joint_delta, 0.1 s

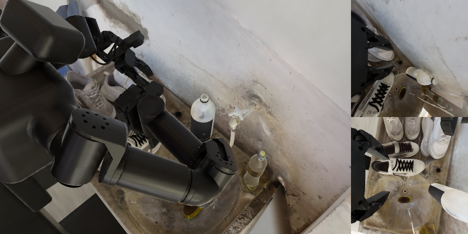R joints -57 -43 89 -131 -139 12 -89, 239 -63 164, 5 -2 -100, 17 -99 2, 103. L joints -11 28 -20 -135 -1 84 -38, 431 118 191, 44 -43 -79, -71 -71 0, 55. Camera -73 -573 1137, 39 42 -82, 73 -68 0

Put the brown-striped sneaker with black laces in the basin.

R475534525506479461498499 L500500500500500500500501
